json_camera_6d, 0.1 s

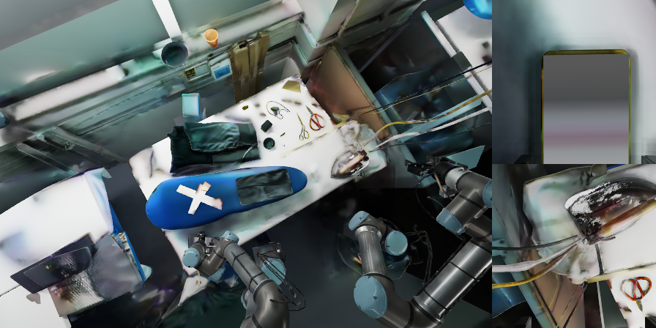R 706 -19 949, -9 -37 93, -98 22 -1, 88. L -242 452 1307, 0 13 99, -4 99 -13, 84. Camera 1364, 0 -13 -99
{"right": {"position": [0.706, -0.019, 0.949], "rotation": [0.195, 0.905, 0.379, -0.977, 0.215, -0.010], "gripper": 0.088}, "left": {"position": [-0.242, 0.452, 1.307], "rotation": [0.999, 0.039, -0.003, -0.039, 0.991, -0.129], "gripper": 0.084}}

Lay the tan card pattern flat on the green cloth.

{"right": {"position": [0.706, -0.019, 0.949], "rotation": [0.195, 0.905, 0.379, -0.977, 0.215, -0.010], "gripper": 0.088}, "left": {"position": [-0.242, 0.447, 1.268], "rotation": [0.999, 0.039, -0.003, -0.040, 0.991, -0.130], "gripper": 0.084}}
